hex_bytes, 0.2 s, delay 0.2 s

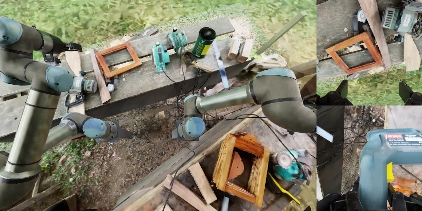R 796 694 185, -57 82 0, 47 33 -82, 48. L -442 556 459, 0 86 50, -100 1 -1, 87. Camera 989, 0 96 28, 100 0 0

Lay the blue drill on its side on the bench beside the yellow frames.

88B839856789818837E7E800800800800800800005
